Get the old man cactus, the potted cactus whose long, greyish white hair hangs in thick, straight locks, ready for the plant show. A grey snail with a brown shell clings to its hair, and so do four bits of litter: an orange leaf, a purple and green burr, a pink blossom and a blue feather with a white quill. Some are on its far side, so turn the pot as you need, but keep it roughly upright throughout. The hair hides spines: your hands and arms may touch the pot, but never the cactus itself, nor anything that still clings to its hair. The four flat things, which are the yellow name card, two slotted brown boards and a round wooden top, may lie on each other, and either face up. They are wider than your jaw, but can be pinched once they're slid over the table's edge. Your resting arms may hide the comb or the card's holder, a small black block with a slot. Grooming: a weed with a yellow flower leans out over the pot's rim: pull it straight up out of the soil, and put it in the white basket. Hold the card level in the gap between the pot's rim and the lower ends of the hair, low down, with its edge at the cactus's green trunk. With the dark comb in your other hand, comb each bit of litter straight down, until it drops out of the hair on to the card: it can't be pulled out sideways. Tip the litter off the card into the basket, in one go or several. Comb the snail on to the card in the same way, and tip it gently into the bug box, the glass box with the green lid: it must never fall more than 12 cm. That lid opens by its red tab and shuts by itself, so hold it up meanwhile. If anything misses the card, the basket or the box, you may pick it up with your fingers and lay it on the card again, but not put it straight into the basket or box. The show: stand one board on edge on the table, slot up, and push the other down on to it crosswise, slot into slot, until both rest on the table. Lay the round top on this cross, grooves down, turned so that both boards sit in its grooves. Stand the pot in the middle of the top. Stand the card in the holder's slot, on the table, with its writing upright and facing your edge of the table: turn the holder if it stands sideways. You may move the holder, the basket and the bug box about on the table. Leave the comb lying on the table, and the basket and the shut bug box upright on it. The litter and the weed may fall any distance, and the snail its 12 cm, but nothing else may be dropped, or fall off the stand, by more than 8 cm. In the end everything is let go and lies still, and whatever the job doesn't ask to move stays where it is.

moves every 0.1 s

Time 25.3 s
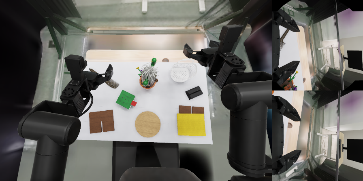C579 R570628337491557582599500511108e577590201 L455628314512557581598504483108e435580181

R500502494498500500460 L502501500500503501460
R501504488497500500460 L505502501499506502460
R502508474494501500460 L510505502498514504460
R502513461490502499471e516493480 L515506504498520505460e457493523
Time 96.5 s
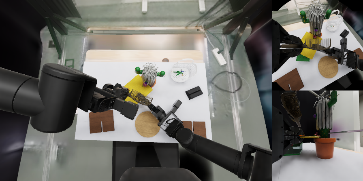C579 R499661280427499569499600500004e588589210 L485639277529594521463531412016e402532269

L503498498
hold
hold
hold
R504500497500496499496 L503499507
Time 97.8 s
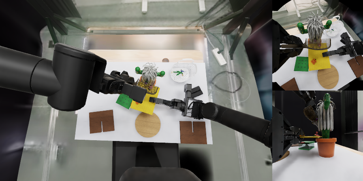C579 R516661273402499520499600500004e602581231 L492639290529593521463531412016e407532274

R513502506501491498496 L501513505
R504501500500495500496 L499518501
R501501502 L499518500e501511497
R500501499 L498518500e500512497
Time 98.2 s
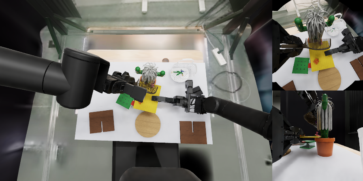C579 R518661274401500514500600500004e600581235 L492645291529593521463531413016e409536274

L499518499
L499518500
L499518500
L498518500
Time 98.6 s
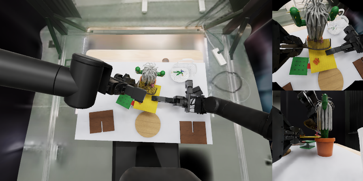C579 R518661274401500514500600500004e600581236 L492652291529593521463531412016e410540274

L499517500
L499514500
L498511500
L498508500
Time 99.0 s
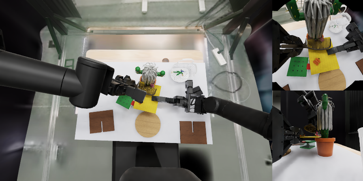C579 R518661274401500514500600500004e600581236 L492657291529593521463531412016e412543274

L499507500
L497503494
L494500488
L489491476
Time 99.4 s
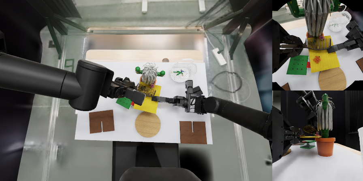C579 R518661274401500514500600500004e600581235 L491657288529593522463532413016e410543273

L486483470
L487480468
L487479470
L491484478e484495486
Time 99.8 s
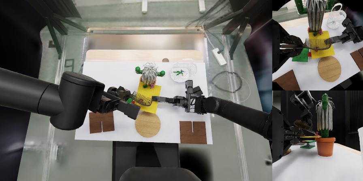C579 R518661274401500514500600500004e600581235 L486649276529593521463531413016e404540268

L494490486e488497489
L496496493
L498499498
hold
